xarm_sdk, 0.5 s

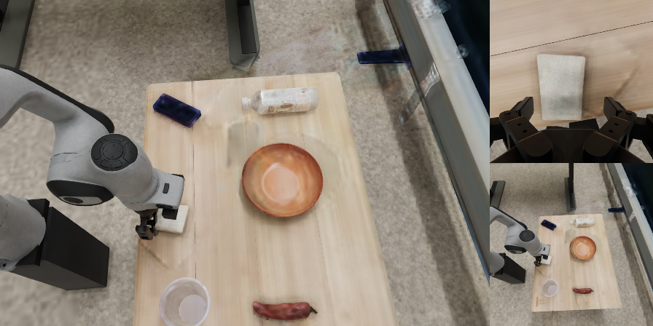R 365 0 69, 0 1 -100, -21 -98 -1, 85. Camera 558 -309 931, 3 45 -89, 100 -8 -1
arm.set_servo_cartesian([364.9, 0.3, 69.1, -179.2, -0.1, -12.2])
arm.set_gripper_position(850)

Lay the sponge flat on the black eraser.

arm.set_servo_cartesian([369.6, 11.7, 42.2, -180.1, 0.0, -12.4])
